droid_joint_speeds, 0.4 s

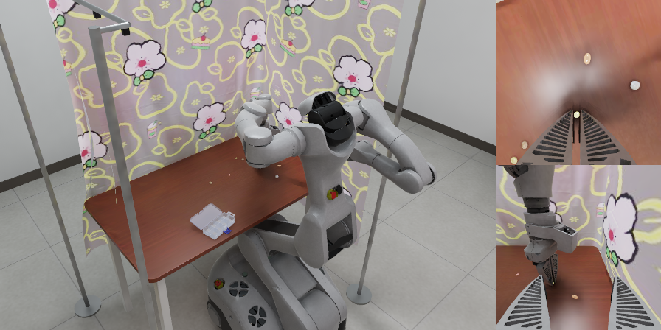R joints -144 4 9 -166 5 -24 6, 347 -265 157, 92 -2 -39, -2 -100 0, 118. L joints -15 -25 114 -38 -29 38 -68, 480 -170 15, 0 0 -100, -93 36 0, 9. Camera -840 1021 1233, 63 -53 -56, -65 -76 0

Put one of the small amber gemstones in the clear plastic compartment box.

[0.00, 0.00, 0.00, 0.00, 0.00, 0.00, 0.00, 0.01, -0.34, 0.49, -0.17, -1.03, -0.26, 0.64, 0.24, 0.94]
